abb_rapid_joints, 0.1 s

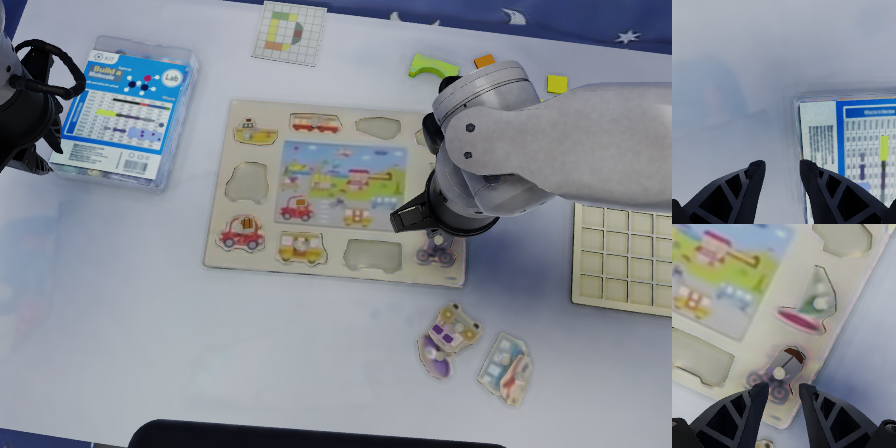R joints 16 -52 -39 -115 148 31 -49, 341 -110 75, 10 3 -99, 43 -90 2, 24. L joints -46 -60 92 -99 129 3 37, 379 333 104, 0 0 -100, 98 -18 0, 24. Camera 81 -4 794, 33 2 -94, 7 -100 0
T_ROB_R: MoveAbsJ [16.1,-52.3,-39.0,-114.7,147.7,31.2,-49.1], vmax, fine, tool0;
T_ROB_R: g_MoveTo 23.8;
T_ROB_L: MoveAbsJ [-45.8,-60.0,92.1,-98.5,128.9,3.3,36.8], vmax, fine, tool0;
T_ROB_L: g_MoveTo 23.8;

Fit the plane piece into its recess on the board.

T_ROB_R: MoveAbsJ [18.4,-54.3,-44.0,-117.6,145.1,29.1,-45.6], vmax, fine, tool0;
T_ROB_R: g_MoveTo 23.7;
T_ROB_L: g_MoveTo 23.6;
